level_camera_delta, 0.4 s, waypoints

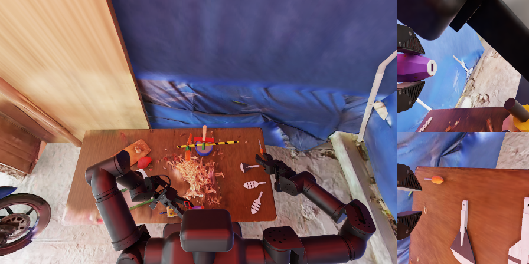R 362 1181 423, -17 70 69, -97 -1 -23, 34. L -47 1106 88, 80 26 -55, 29 63 72, 44. Camera 1268, -1 90 44, 100 1 0

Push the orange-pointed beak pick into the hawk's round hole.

R538534531500518498499 L500500500500500500456
